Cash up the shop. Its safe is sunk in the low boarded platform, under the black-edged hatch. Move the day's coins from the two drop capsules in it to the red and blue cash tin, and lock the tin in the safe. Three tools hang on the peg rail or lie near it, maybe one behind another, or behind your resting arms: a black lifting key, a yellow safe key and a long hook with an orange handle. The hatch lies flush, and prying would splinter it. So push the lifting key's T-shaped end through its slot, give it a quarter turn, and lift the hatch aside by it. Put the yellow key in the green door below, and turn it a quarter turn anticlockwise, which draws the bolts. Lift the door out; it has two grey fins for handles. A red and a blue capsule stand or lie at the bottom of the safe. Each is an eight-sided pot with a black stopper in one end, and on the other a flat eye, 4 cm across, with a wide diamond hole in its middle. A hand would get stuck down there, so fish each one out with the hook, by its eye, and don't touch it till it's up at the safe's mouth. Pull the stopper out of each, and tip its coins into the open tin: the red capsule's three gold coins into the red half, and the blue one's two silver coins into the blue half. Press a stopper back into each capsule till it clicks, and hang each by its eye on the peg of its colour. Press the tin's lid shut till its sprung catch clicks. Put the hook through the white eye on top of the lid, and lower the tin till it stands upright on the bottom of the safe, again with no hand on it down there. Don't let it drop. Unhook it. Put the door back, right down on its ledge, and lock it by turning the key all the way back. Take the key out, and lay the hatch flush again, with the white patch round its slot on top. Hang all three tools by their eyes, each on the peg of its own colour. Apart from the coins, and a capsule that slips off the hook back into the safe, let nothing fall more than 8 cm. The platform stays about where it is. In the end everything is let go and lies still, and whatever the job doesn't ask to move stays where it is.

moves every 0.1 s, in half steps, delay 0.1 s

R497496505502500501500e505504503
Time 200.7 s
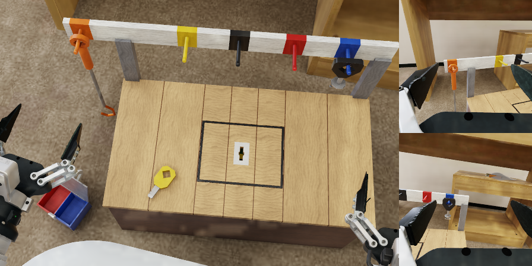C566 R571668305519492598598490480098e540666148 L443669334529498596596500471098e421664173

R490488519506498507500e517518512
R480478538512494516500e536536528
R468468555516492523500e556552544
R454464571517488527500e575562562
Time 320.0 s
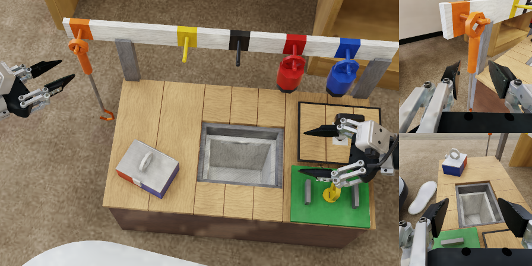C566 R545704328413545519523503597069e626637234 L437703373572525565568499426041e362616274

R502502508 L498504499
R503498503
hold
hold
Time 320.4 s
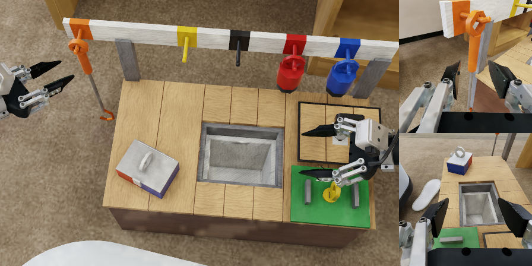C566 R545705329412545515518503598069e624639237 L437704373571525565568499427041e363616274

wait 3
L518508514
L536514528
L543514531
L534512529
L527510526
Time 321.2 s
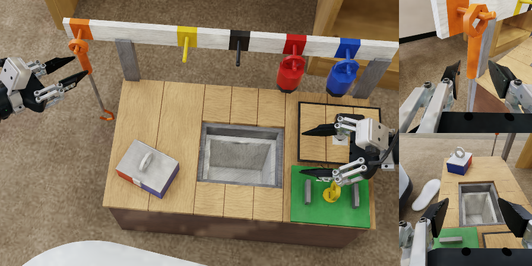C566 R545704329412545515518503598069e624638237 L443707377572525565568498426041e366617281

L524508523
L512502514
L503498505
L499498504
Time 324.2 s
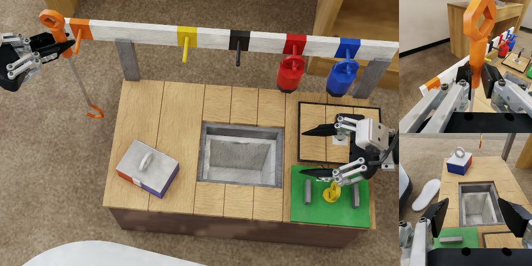C566 R545704329412545515518503598069e624638237 L452661361578526557559498419016e356617242

L608442447502524500490
L614452443500524500490e503506536
L614450443501524498490e503502545
L611456442501524498490
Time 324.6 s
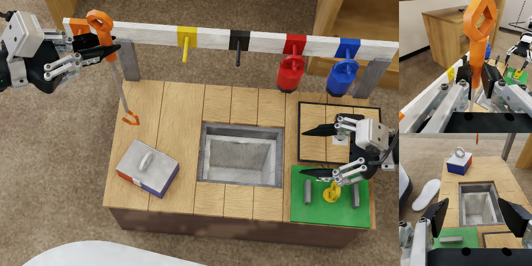C566 R545704329412545515518503598069e624638237 L473649351586525544546498411016e356617246

L611460440500522500490
L566492426500516500490
L526526411502512500490
L494546423
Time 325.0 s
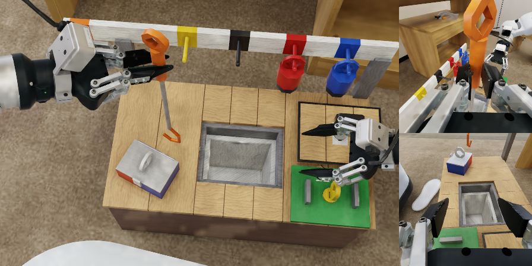C566 R545704329412545515518503598069e624638237 L490645338591524533534499406016e357616252

L488542435
L491524465
L499510488
L503500497
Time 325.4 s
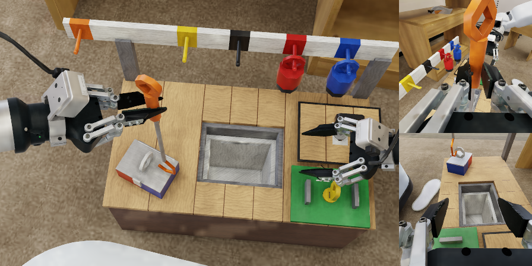C566 R545704329412545515518503598069e624638237 L488651329592524532533498406016e356618243

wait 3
L492514502500502502490
L483526506500504502490
L477526514
L477522516
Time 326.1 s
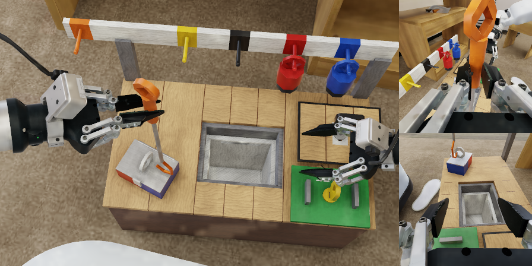C566 R545704329412545515518503598069e624638237 L486654329592525530531499405016e356618243

L475508514
L471500515
L470490520
L472484521
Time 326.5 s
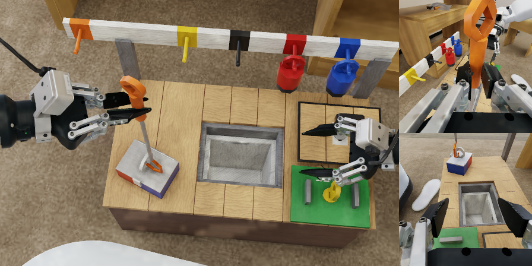C566 R545704329412545515518503598069e624638237 L481656331592525529531499405016e356618243

L483478514
L492476508
L499472502
L500470500
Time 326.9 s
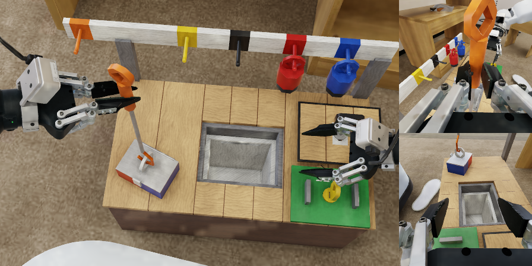C566 R545704329412545515518503598069e624638237 L479652333592525530531499405016e356619241

L522462507502494500490
L545454514502488500490
L575466511502484500490
L590480513504480499490
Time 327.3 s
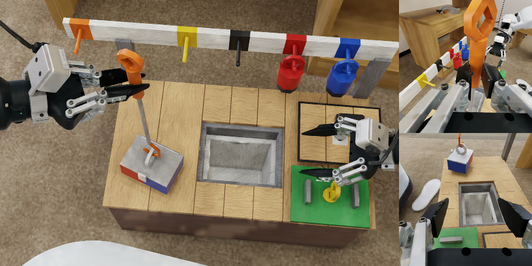C566 R545704329412545515518503598069e624638237 L484647336589526537539499408017e356618244

L596490505501480498490
L594492506500482498490
L588496507500484500490
L584498508500484500490
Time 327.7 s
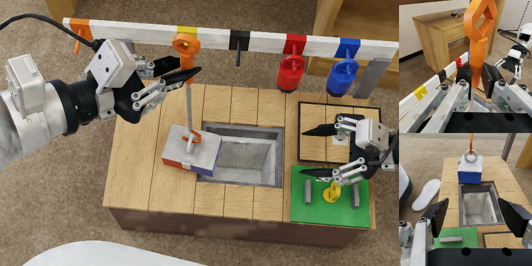C566 R545704329412545515518503598069e624638237 L501645341581526552554499416017e359613263

L580500509500486498490
L579500510502488500490
L571506512502488500490
L565516513502488500490
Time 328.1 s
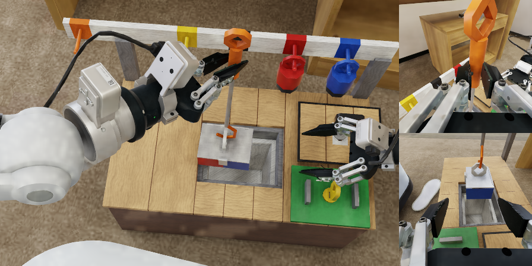C566 R545704329412545515518503598069e624638237 L516646344574526561564499423017e371607289

L539526509500494500490e560492568
L519528503e530498532
L504530507
L503532503
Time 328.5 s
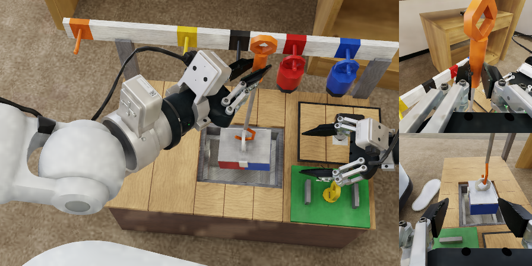C566 R545704329412545515518503598069e624638237 L523652345572526564567499425017e382606302

L501516504
L501504504
L503494503
L502494501
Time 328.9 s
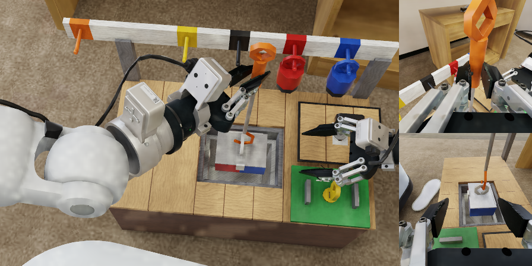C566 R545704329412545515518503598069e624638237 L523656345572527564567499425017e383608303

L500492502
L500492502
L500494502
L500494502
L500496502
L500496502
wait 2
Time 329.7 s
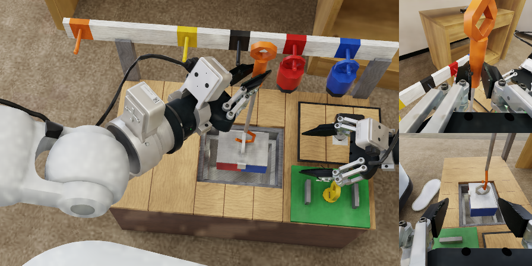C566 R545704329412545515518503598069e624638237 L523655345572526564567499425017e383608303

hold
hold
L500524498
L497546495500498500490
L497562495
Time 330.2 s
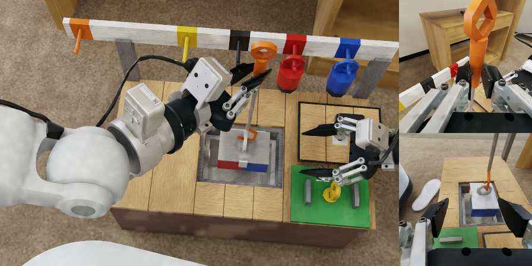C566 R545704329412545515518503598069e624638237 L523657345572525565567499426017e384609304

L499556494
L500562498
L500574498
L498594499
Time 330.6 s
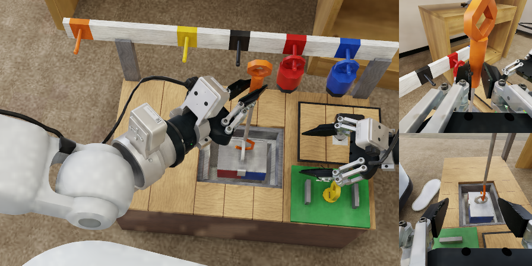C566 R545704329412545515518503598069e624638237 L523668345572525565567499426017e387614307

L498606499
L495614497
L497612497
L498604499e552532528
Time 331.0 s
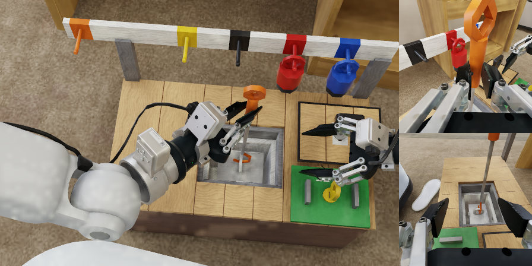C566 R545704329412545515518503598069e624638237 L523687345572525565567499426017e393622311

L498594499e554526528
L498570499
L496552499
L500534498
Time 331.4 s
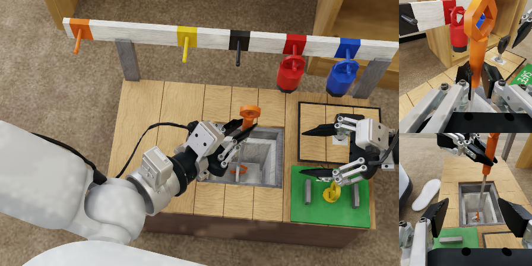C566 R545704329412545515518503598069e624638237 L523702345572525565567499426017e401628315

L501530494e523506511
L499530494e526506512
L499534496
L498526499
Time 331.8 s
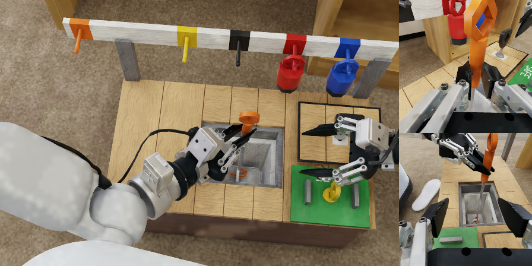C566 R545704329412545515518503598069e624638237 L523707345572525565567499426017e405630316

L497518497
L497510495
L497510495
L497510495
L499508496
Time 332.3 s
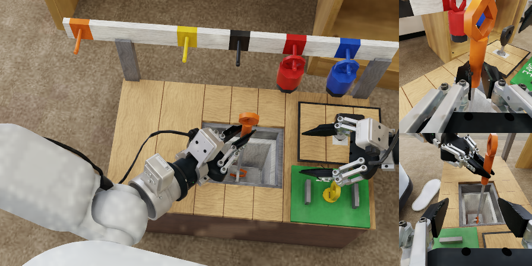C566 R545704329412545515518503598069e624638237 L523709345572525565567499426017e405631317

L500504498
hold
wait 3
R500500500500500500460 L518500498
R500500500500500500460 L536500497
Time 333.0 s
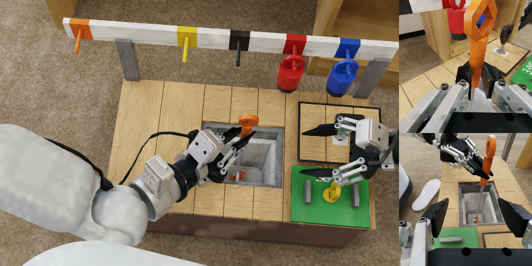C566 R545704329412545515518503598064e624638237 L523710345571526565567499426017e406631317

R500500500500500500461 L550492494
R500500500500500500480 L549488496
R500500500500500500491 L529452499
L509416502e487444507
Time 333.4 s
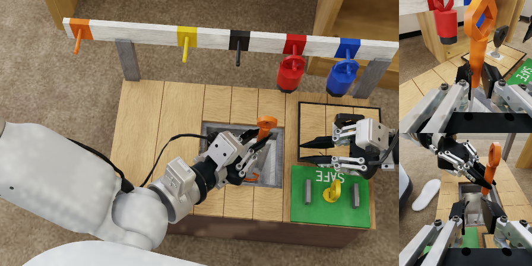C566 R545704329412545515518503598022e624638237 L531709344571527565567499426017e411632319

L495384503e463422499
L489376497
L485370497
L487364497
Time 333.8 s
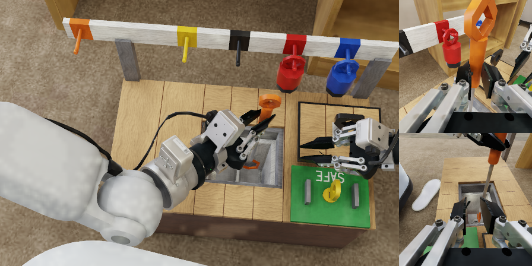C566 R545704329412545515518503598020e624638237 L529688345571527565568500427017e404618317

L479366499
L469370501
L433410512e389464408
L402448522e371492377
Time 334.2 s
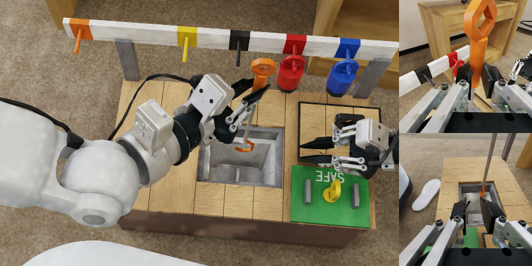C566 R545704329412545515518503598020e624638237 L523664345572527564567499426017e389605307

L376486532
L376496532
R511498495499516496500 L373504535
R524498490497532495500 L372502540
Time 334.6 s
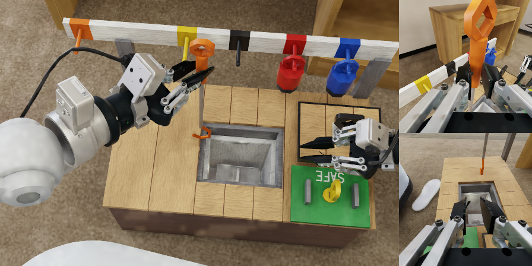C566 R546704329413545518521502598020e625637235 L500660350573526564566499425017e366608279

R537496473494544493500 L372502540
R538496470494550491500 L370502540
R539492466491550490500 L370500540
R537492464491552490500 L369496544
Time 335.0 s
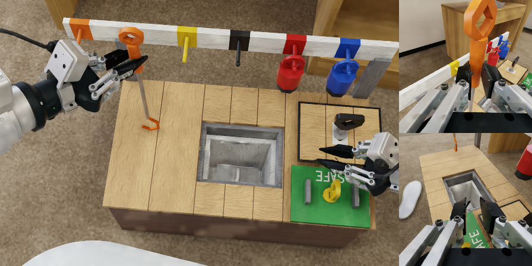C566 R554704326426552544553504585020e629629218 L475662356573527563566498425017e357618251

R535494467493552489500 L375514543
R532496463492552492500 L379530544
R528510464490552494500 L416576537
R524524465488554495500 L450608533
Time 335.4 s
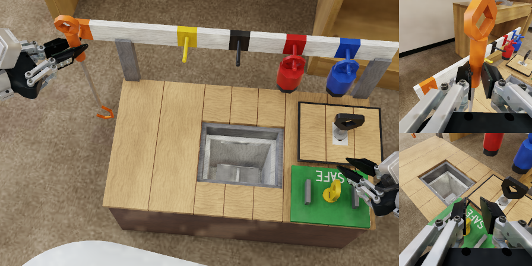C566 R563702321453559566582502556020e629619203 L452666363572525565567499426017e356622242

R521536466487554497500 L478636518
R519538467489554498500 L480638517
R515540470490552500500 L485626516
R507538471490548500500 L488614517
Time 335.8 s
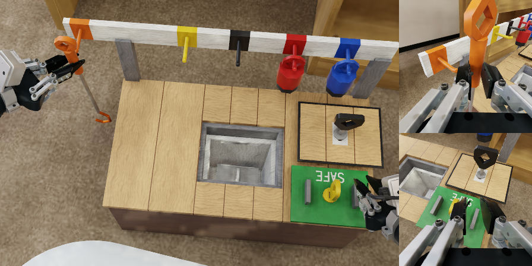C566 R570708316486565575599502517020e629619201 L448689369572524565568499426017e359614262

R505532478492538500500 L494586516e548494612
R500526482494530501500 L496568516
R498514490497516503500 L497534511
R489506497 L499510506
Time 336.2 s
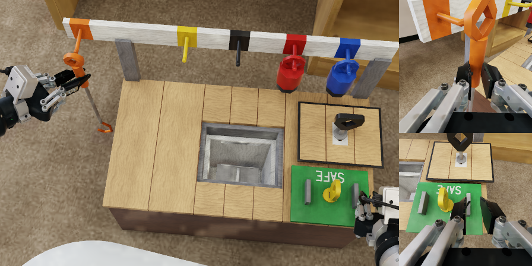C566 R573714312507569572599501490020e629625207 L447705372572526565567499426017e367611283

L501496504e497508495
L500496502e497506495
L500496502
L502496501
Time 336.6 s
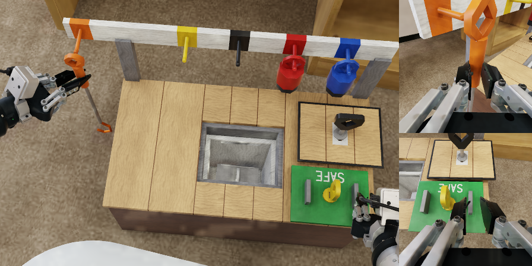C566 R572714311507569572599502489020e629626208 L446706372571526565567499426017e367612284

hold
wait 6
R502524508 L499502515
R501548514 L501504529498498500490
R503554512 L502504541
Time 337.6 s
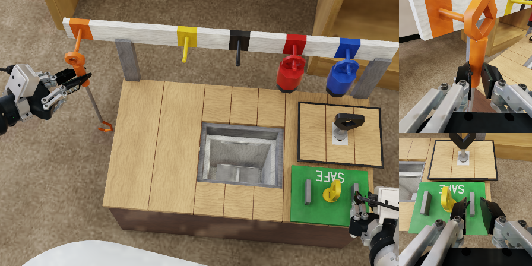C566 R572717313506569573599503489020e629628209 L447706374571526565568499426017e368613284

R502546510 L504506540e506522509
R504538509498500499500 L499510531e500526502
R504534507 L496510524
R503520503 L497508513
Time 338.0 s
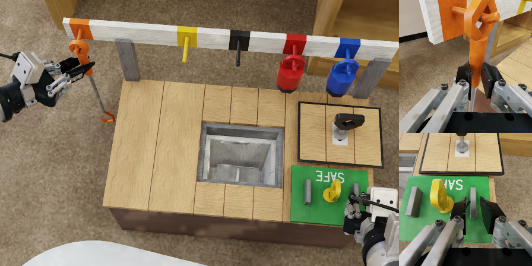C566 R572725315506569572599502489020e628633213 L447708380571527565568498427017e369615287

R502508500 L501502504
hold
hold
R500502500500500498480 L500500500500500500536
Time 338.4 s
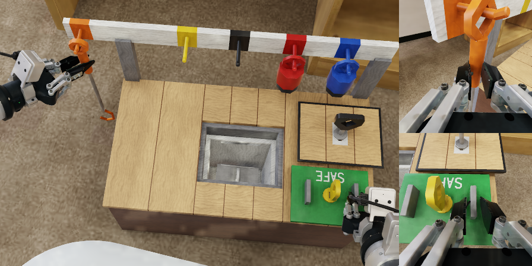C566 R572727315506569572599502489020e628634214 L447708381571526565568499427017e370616288

R500502500500500498480 L500500500500500500536
R500500500500500500488 L500500500500500500530
R500500500500500500493 L500500500500500500511
R500500500500500500493
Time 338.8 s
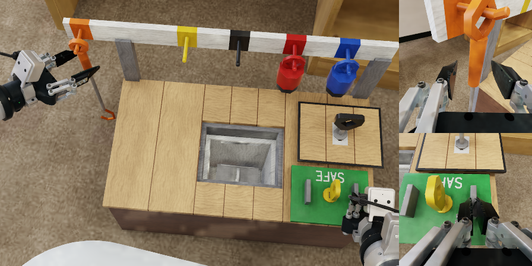C566 R572727315507569572599502489008e628634214 L447708381571526565568499427050e370616288

R500500500500500500493
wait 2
R502484500 L474490478
R502468500 L448478457
R473458509 L460474428495488503500
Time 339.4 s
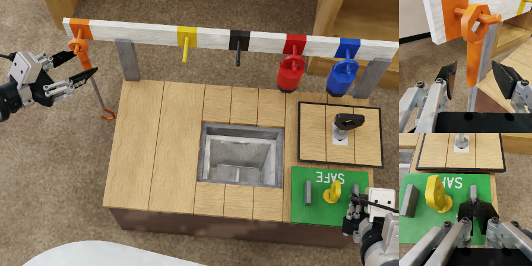C566 R572726314507570571599501489008e628635214 L444706378571526565568499426051e368615283

R444452524 L496468406491478506500
R401466532505498505493 L554462392489472505500
R383480537505498505493 L583462395487466505500
R379488542 L608464395485470506500
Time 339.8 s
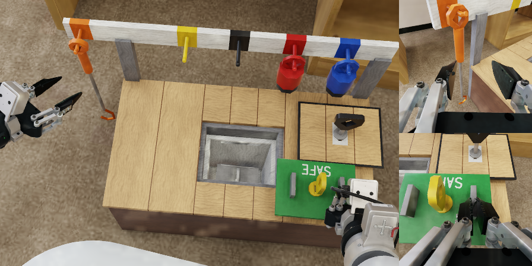C566 R561721317508570571599501488008e626641221 L442703362555536576581501441051e358614261

R384490547 L611472397485472506500
R406490560 L618504409485482506500
R418492569 L624532418483492504500
R435496578 L620546427483494506500
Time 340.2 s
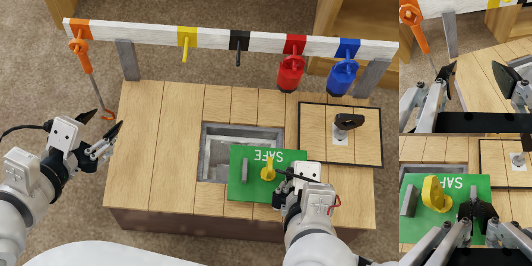C566 R541722326507570571599502489008e617656237 L462701345536546581591500459051e363614273

R441500580505500503493 L617546432485494506500
R467516558510500506493 L576524459490498500500
R484530535515502509493 L530506487
R500542510512502507493
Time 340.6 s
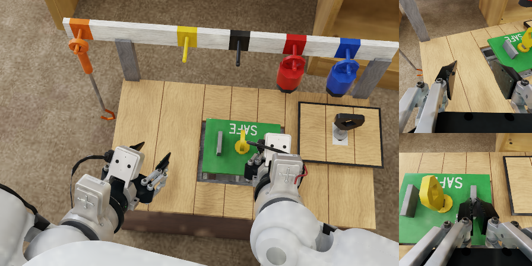C566 R532724338504567575599506489008e608663247 L480708335532554578592500462051e384621303

R500542500510500508493 Le511494512
R502522500505500505493 Le511494512
R506508499
R501494504
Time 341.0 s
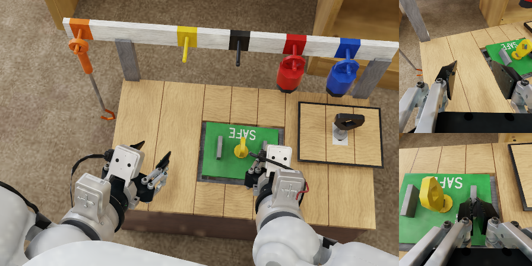C566 R532731338502563578599510490008e608665244 L480708335532554578593499462051e384620304

R499492504
R499492504
R499492504
R499494504
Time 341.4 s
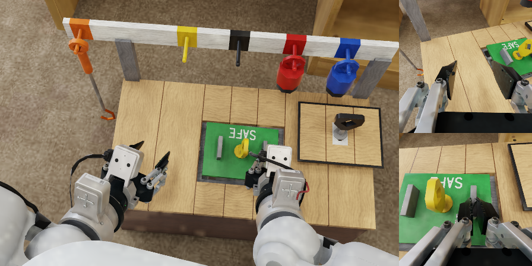C566 R532731338502563578599510490008e608665243 L480708336532554578593499462051e384620304

R499494502
R499496502
hold
hold
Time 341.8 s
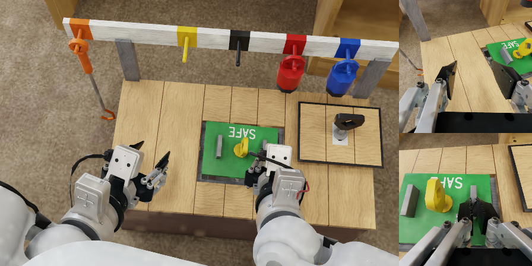C566 R531731339502563578599510490008e608665243 L480708336532554578593499462051e385620304

hold
R502510501
R504522501
R507522494
R507516486
R503514489499500496493
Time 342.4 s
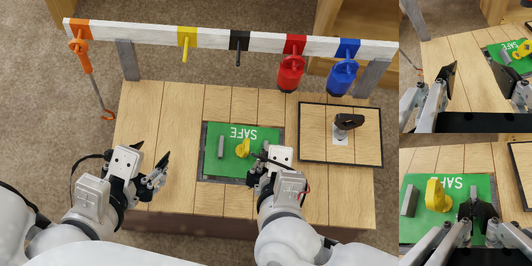C566 R532733339502562578599510490008e608666243 L480708336532554578593499462051e385620304

R500516492498500490493
R499524494497500488493
R499526496495500489493
R500530498492500494493
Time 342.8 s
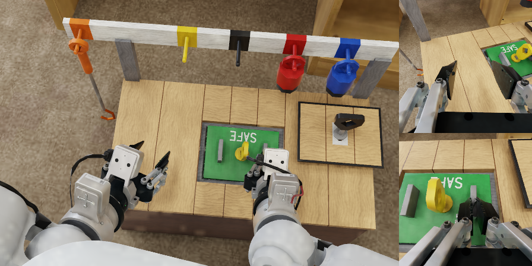C566 R532735338505563578599505490008e606667244 L480708336532554578593499462051e385620304

R500534500489500498493
R500532502490500500493
R500528502492500500493
R500526502494500499493
